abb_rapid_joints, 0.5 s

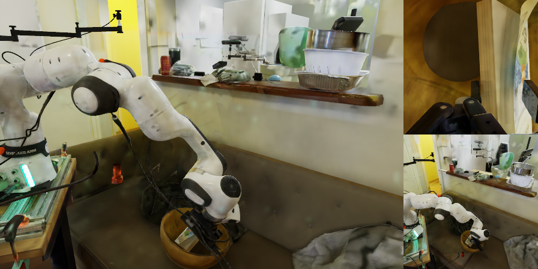R joints -34 76 12 -76 18 129 -75, 559 -158 118, -10 54 -84, -52 69 50, 43. Camera 312 -950 780, 29 91 -31, 95 -30 0
MoveAbsJ [-34.2,76.1,11.6,-75.8,17.6,128.7,-75.3], vmax, fine, tool0;
g_MoveTo 43.4;

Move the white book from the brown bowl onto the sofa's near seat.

MoveAbsJ [-34.0,68.7,11.6,-88.8,18.8,133.3,-74.8], vmax, fine, tool0;
g_MoveTo 0.0;
